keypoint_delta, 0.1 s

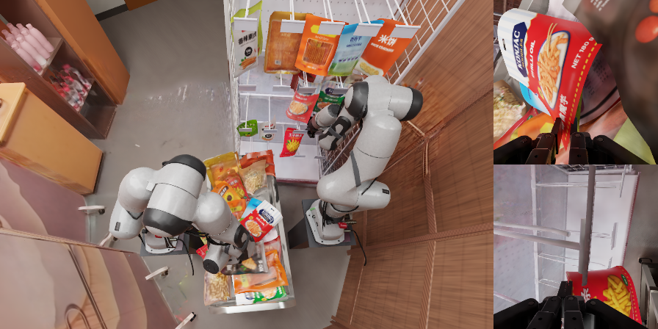R 373 1165 771, -10 94 31, 0 31 -95, 2. L -30 1222 201, 29 80 53, -39 61 -69, 14. Camera 1275, 1 91 42, 100 -1 0

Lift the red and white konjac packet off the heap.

R503490490499501497500499506 L500500500505492509495508491
